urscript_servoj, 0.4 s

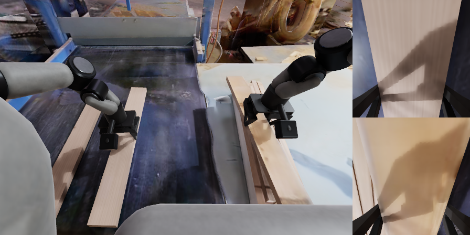R joints -74 64 -75 -106 -43 -51 -48, 425 -187 116, 11 6 -99, -5 100 6, 67. L joints -64 60 -71 -94 -52 -56 -41, 427 230 41, 0 -7 -100, 1 100 -7, 67. Torso joints 709. Base. Camera 64 60 505, 70 0 -71, 0 -100 0
servoj([-1.2998, 1.1088, -1.3014, -1.8498, -0.7420, -0.8936, -0.8458]) # right
rq_move(66) # right
servoj([-1.1109, 1.0427, -1.2466, -1.6395, -0.9048, -0.9804, -0.7096]) # left
rq_move(65) # left
set_torso([0.709])
set_base([0.000, 0.000, 0.0000])

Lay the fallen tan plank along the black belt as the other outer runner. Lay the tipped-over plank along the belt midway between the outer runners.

servoj([-1.3191, 1.0188, -1.3283, -1.8847, -0.6481, -0.7792, -0.9522]) # right
rq_move(183) # right
servoj([-1.0526, 1.0502, -1.2297, -1.6080, -0.9931, -0.9851, -0.6410]) # left
rq_move(180) # left
set_base([0.000, 0.000, 0.0020])
